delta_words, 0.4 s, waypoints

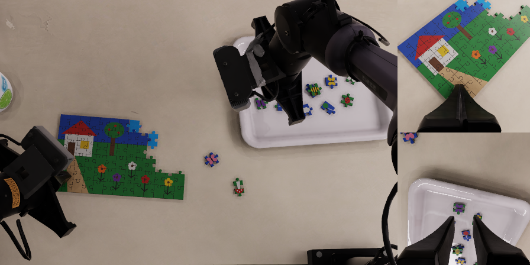R 179 779 300, 0 100 0, -31 0 95, 24. L -130 821 157, 41 85 32, 65 -3 -76, 0. Camera 836, 9 96 28, 100 -9 0

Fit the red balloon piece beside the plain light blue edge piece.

R right 45 down 4 away 19 ccw 7 tipright 1 close 1 L left 6 down 6 near 4 tipnear 2 tipleft 2
